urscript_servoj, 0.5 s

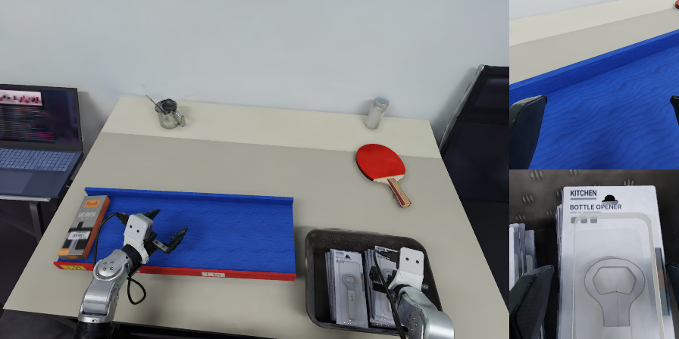R joints -15 -56 -17 3 61 65 -7, 309 -349 72, 67 -11 -73, -17 -99 0, 73. L joints -16 34 12 -12 -25 33 -29, 362 180 127, 86 -44 -24, -46 -88 -4, 80. Camera 23 -37 774, 63 4 -78, 9 -100 3
servoj([-0.2607, -0.9853, -0.2996, 0.0537, 1.0637, 1.1402, -0.1261]) # right
rq_move(23) # right
servoj([-0.2715, 0.5980, 0.2109, -0.2121, -0.4422, 0.5822, -0.5081]) # left
rq_move(0) # left

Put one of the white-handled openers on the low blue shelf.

servoj([-0.2577, -0.9818, -0.3054, 0.0500, 1.0600, 1.1431, -0.1362]) # right
rq_move(59) # right
